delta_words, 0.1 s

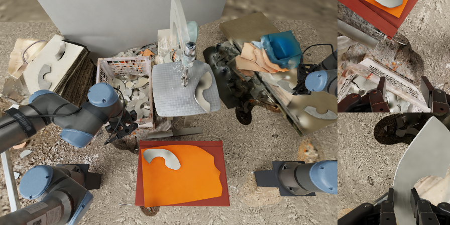R 705 769 459, 0 100 0, 26 0 96, 24. L -195 714 232, -1 100 -1, -81 -1 -58, 49. Camera 967, 0 92 40, 100 0 0

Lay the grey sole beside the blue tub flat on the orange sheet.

R left 61 up 21 near 34 cw 1 close 24 L left 48 up 5 away 31 cw 2
